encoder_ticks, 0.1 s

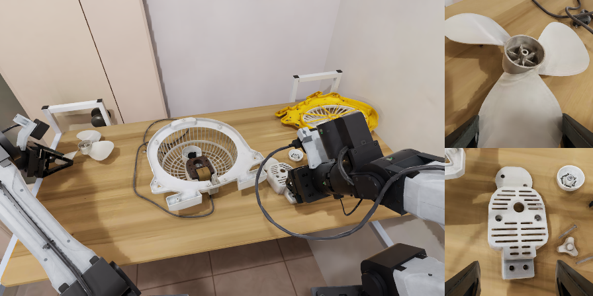R joints 22 48 23 -24 1 2, 234 -133 79, 62 22 -75, 32 -95 -1, 59. L joints 51 141 113 -77 53 93, 372 461 46, 51 -63 -58, -65 -73 23, 62. Camera -140 38 538, 73 0 -68, -4 -100 -4
2293,2591,2311,1772,2062,2075,59,2624,3655,3335,1167,2648,3108,62

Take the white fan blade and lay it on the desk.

2307,2658,2254,1873,2075,2076,59,2598,3659,3333,1186,2587,3051,56
